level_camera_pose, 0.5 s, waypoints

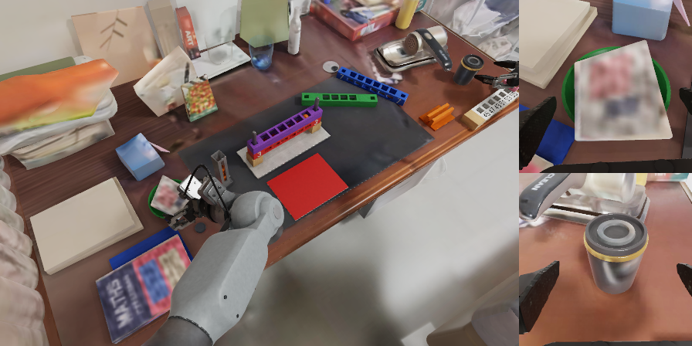R 697 738 820, -54 42 73, 80 -1 59, 99. L -217 759 382, -68 61 41, 51 0 86, 100. Camera 814, -1 86 52, 100 1 0
R674684455446542573580499559099 L446690346432561541551500586100

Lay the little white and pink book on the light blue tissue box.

R674684455446542573580499559100 L443693348432561541551500586100
